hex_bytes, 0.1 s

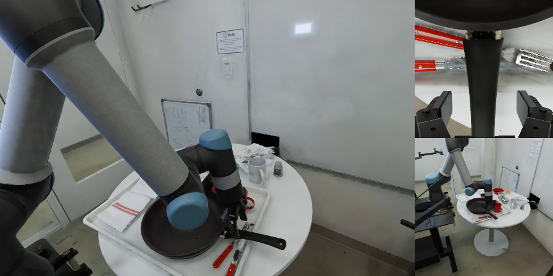R 34 504 437, 15 98 -9, 49 0 87, 57. Camera 611, -5 43 90, 99 12 0

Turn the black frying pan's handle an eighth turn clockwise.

8157FE86D800800800549
